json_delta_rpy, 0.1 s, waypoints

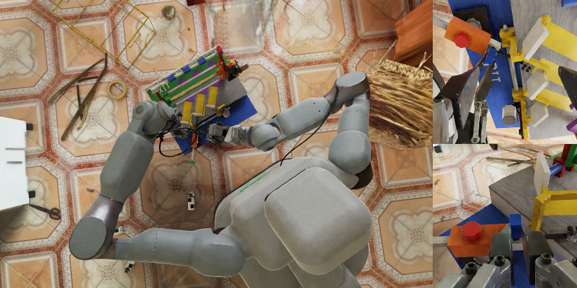R 360 94 360, 57 64 -51, 75 -67 0, 10. L 404 117 425, -9 -22 -97, 98 -21 -4, 69. Camera 223 91 1533, 4 -3 -100, -56 -83 0

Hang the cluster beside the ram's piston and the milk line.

{"right": {"position": {"x": -0.7, "y": 0.0, "z": -3.9}, "rotation": {"roll": -0.1, "pitch": 0.2, "yaw": 0.0}, "grip": 0.00}, "left": {"position": {"x": 0.4, "y": -0.2, "z": 0.0}, "grip": 0.69}}
